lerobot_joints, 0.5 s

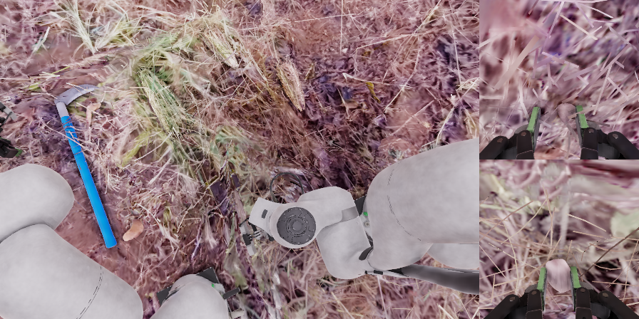R joints 38 4 33 -167 -11 167 -6, 94 -5 19, -1 -4 -100, 100 -2 0, 32. L joints 21 53 9 -80 -10 132 96, 641 653 8, 0 0 -100, -87 -49 0, 47. Camera 143 103 933, 18 -8 -98, -41 -91 0
{"right_j1.pos": 38.0, "right_j2.pos": 3.5, "right_j3.pos": 32.5, "right_j4.pos": -167.2, "right_j5.pos": -10.9, "right_j6.pos": 167.3, "right_j7.pos": -5.6, "right_grip.pos": 35, "left_j1.pos": 20.8, "left_j2.pos": 52.6, "left_j3.pos": 9.5, "left_j4.pos": -80.1, "left_j5.pos": -10.3, "left_j6.pos": 132.0, "left_j7.pos": 95.8, "left_grip.pos": 51}

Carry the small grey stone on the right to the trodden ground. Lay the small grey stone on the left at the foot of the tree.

{"right_j1.pos": 38.6, "right_j2.pos": 5.0, "right_j3.pos": 30.5, "right_j4.pos": -166.3, "right_j5.pos": -15.7, "right_j6.pos": 168.0, "right_j7.pos": -3.6, "right_grip.pos": 61, "left_j1.pos": 20.5, "left_j2.pos": 52.1, "left_j3.pos": 9.8, "left_j4.pos": -80.9, "left_j5.pos": -10.4, "left_j6.pos": 132.2, "left_j7.pos": 95.6, "left_grip.pos": 52}
